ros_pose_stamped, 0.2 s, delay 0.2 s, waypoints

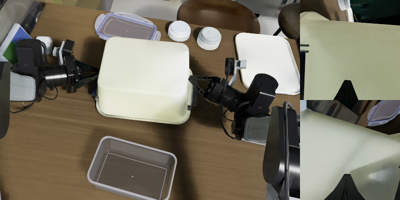R 515 -106 115, 45 89 -6, 49 -30 -82, 0. L 509 166 89, 45 -88 -15, -10 -22 97, 0. Camera 2 -3 719, 57 1 -82, 14 -99 8
right_pose: {position: {x: 0.5155, y: -0.1060, z: 0.1153}, orientation: {x: -0.726, y: -0.051, z: -0.353, w: 0.589}}
right_gripper: {position: 0.0000}
left_pose: {position: {x: 0.5085, y: 0.1664, z: 0.0887}, orientation: {x: 0.752, y: 0.108, z: 0.213, w: 0.614}}
left_gripper: {position: 0.0000}

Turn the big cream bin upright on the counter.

right_pose: {position: {x: 0.4647, y: -0.0747, z: 0.1453}, orientation: {x: -0.683, y: -0.238, z: -0.459, w: 0.515}}
left_pose: {position: {x: 0.4626, y: 0.1338, z: 0.1347}, orientation: {x: 0.736, y: -0.113, z: 0.339, w: 0.575}}
